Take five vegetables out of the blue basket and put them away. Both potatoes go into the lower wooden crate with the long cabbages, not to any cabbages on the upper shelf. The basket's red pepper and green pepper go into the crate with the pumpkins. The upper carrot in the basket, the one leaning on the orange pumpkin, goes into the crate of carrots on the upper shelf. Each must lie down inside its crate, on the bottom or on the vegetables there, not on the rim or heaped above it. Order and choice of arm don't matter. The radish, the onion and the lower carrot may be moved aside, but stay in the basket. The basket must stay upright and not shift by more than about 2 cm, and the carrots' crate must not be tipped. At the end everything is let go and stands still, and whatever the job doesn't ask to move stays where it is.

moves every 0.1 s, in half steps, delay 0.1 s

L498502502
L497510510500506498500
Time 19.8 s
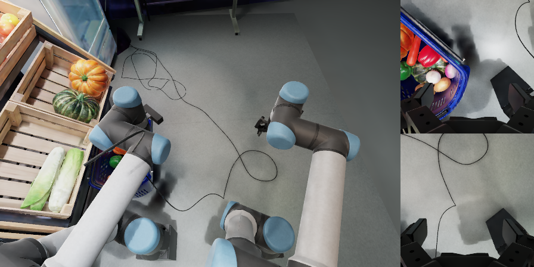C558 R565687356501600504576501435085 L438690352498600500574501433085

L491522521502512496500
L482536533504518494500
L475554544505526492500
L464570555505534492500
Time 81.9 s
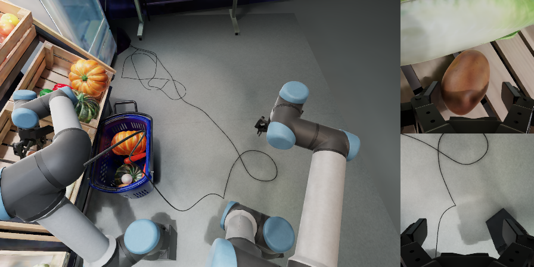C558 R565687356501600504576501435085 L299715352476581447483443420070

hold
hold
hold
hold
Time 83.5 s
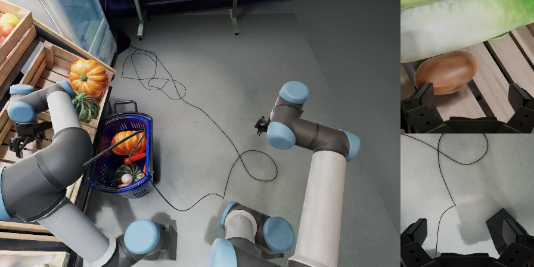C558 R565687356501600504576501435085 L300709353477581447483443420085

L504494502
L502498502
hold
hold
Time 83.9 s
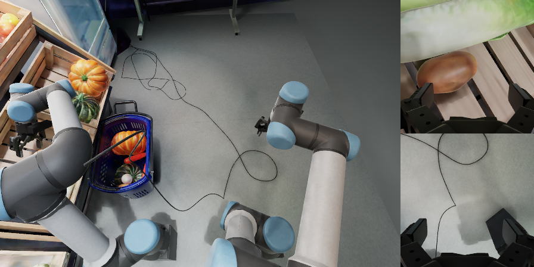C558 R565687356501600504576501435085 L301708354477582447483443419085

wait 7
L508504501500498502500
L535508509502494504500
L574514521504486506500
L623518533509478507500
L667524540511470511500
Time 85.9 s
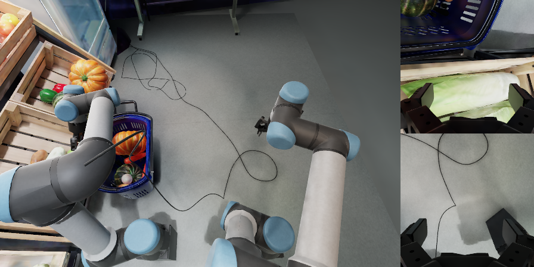C558 R565687356501600504576501435085 L358718358485584447523451416085

L585512480501482508500
L549506486500490504500
L525500492
L514498495
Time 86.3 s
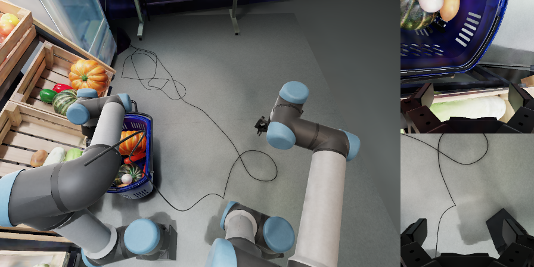C558 R565687356501600504576501435085 L367720356486583447530452418085

L508496497
L506496498
L504496500
hold
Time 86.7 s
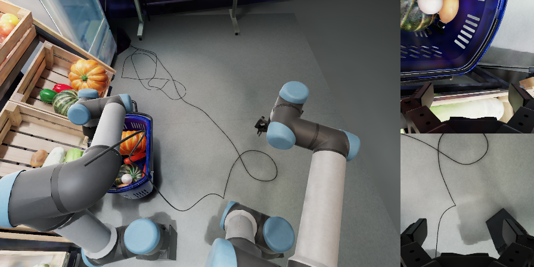C558 R565687356501600504576501435085 L368720356486583447531452418085

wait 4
L500508502502496502500
L502528504502488504500
L508558505503478508500
L515594507503464512500
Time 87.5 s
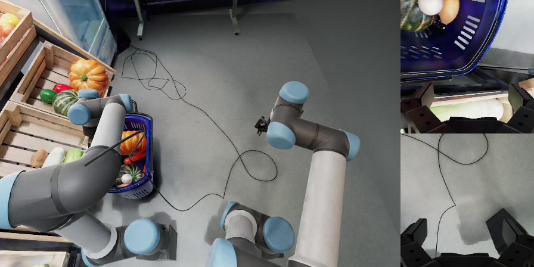C558 R565687356501600504576501435085 L369721356487584447533453418085

L520632505503450516500
L528662500501436520500
L534686494500426524500
L541700483500418528500
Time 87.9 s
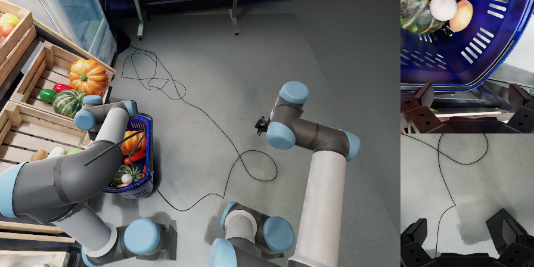C558 R565687356501600504576501435085 L372736357493584446553458427085

L544706473498414528500
L547704460496414530500
L549694452494416529500
L548676446492420527500
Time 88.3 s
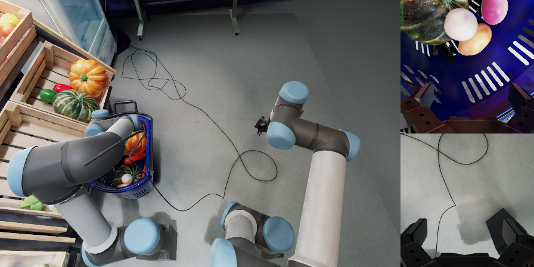C558 R565687356501600504576501435085 L377760354502583445580466451085

L544654447492430525500
L539624451491440521500
L529592460493456515500
L518560471495472510500
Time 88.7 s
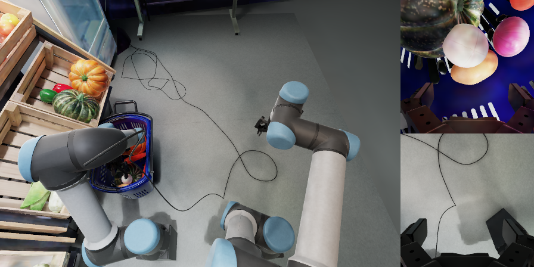C558 R565687356501600504576501435085 L382777348510582444593473476085

L511536481496484506500
L505522488498492502500
L501512492
L502508494
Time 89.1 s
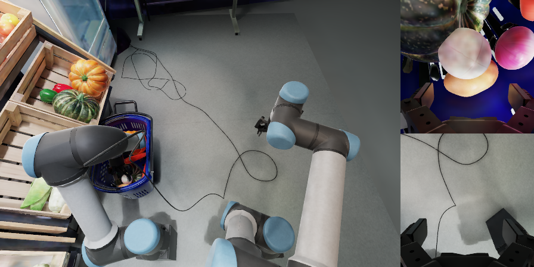C558 R565687356501600504576501435085 L384781347511582444595475483085

L500506494
L500506496
L500504496
hold
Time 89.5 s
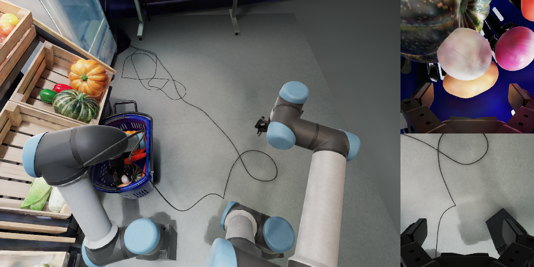C558 R565687356501600504576501435085 L384782346512582444595475483085

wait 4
L502508496
L505518488500498500500
L507528483
L510534477
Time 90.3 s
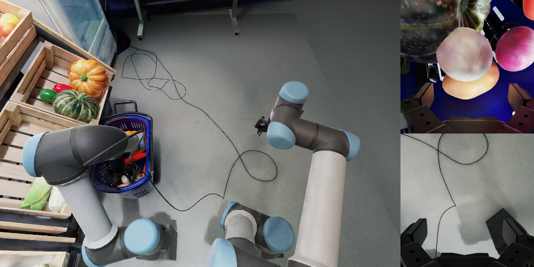C558 R565687356501600504576501435085 L384783345512582444595475484085

L510538475500496500500
L509534479
L508534477
L508536477
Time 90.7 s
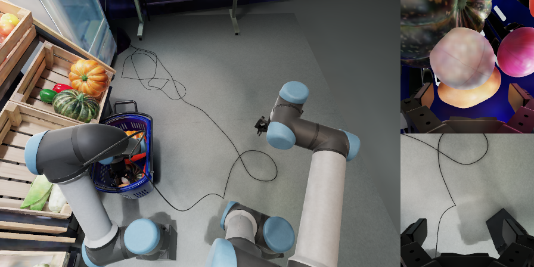C558 R565687356501600504576501435085 L385788342513582444596475485085

L508536475
L506536475
L505526482500500500460
L503518488500500500460
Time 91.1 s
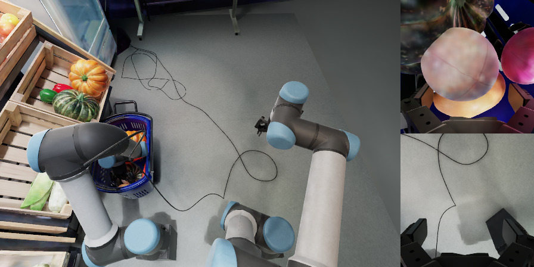C558 R565687356501600504576501435085 L386792340513582444596475485085

L501510492500500500460
L502506496
L498498498498500498460
L498500496498500498460
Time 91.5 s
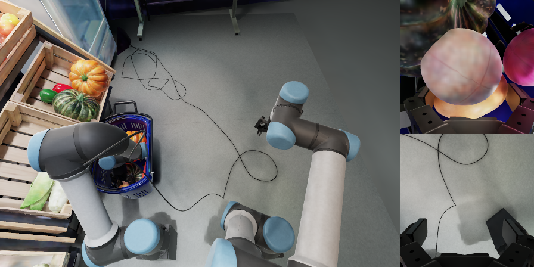C558 R565687356501600504576501435085 L386792339513582444596475485078

L500502496498500498460
L500502496
L500502496
L500502496
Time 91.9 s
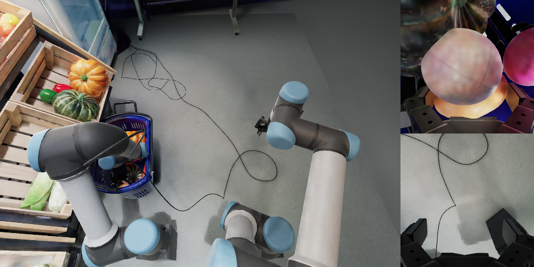C558 R565687356501600504576501435085 L386792340513582444595474485078

L500502496
L498498504
L497496512
L497484516
L497474518
L497464518
L497456520
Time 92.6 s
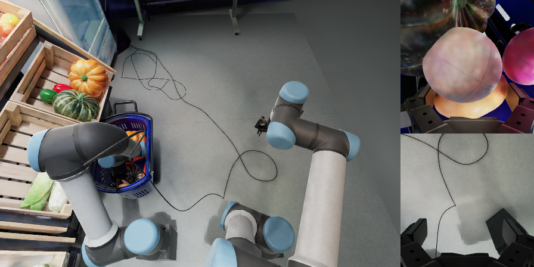C558 R565687356501600504576501435085 L386790341514581443595474486078

L497452520
L498450522
L497454520
L499466518
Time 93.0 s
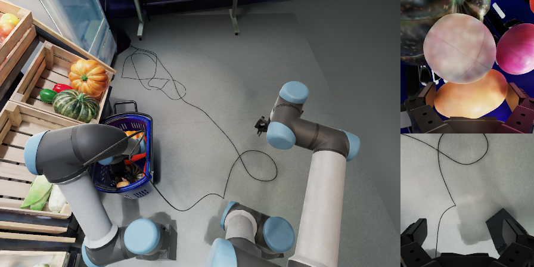C558 R565687356501600504576501435085 L385785342514581443595474486078

L499476514
L501484512
L501490510
L501492510
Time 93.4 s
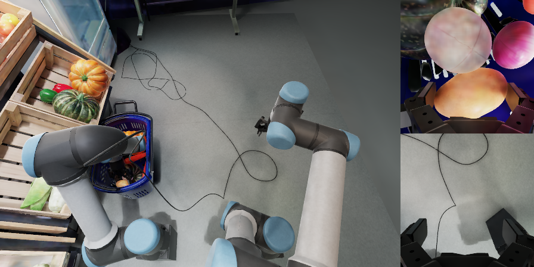C558 R565687356501600504576501435085 L385783343514581443595474486078

L501494508
L500496506
hold
hold
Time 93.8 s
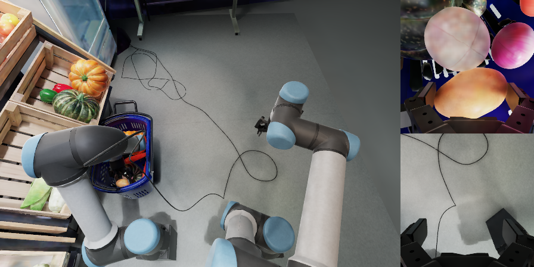C558 R565687356501600504576501435085 L385782344514581444595474485078

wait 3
L498496500500502500490
L490482503504510500490
L483460509508520497490
L471432514512534495490
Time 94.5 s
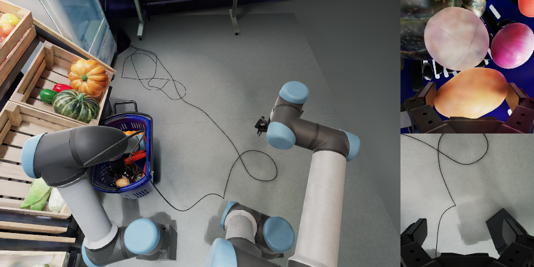C558 R565687356501600504576501435085 L385781345513582444595474483078

L459402517516548493490
L449374518519560491490
L439348516521572490490
L435326511521582490490
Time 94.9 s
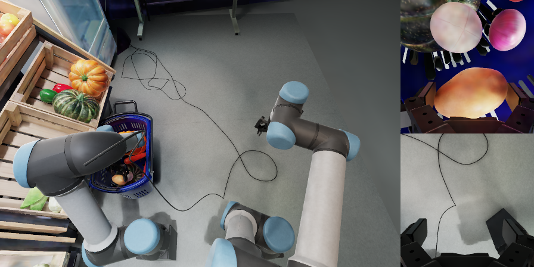C558 R565687356501600504576501435085 L381769347506586449589472463078

L430310503519590491490
L431296493518594493490
L432290481516598495490
L436288469512598499490
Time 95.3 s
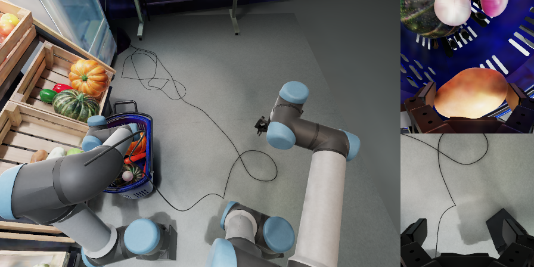C558 R565687356501600504576501435085 L373746348492590457567473431078

L439292456508596501490
L444302448504590504490
L450316442500584506490
L457336439499576508490
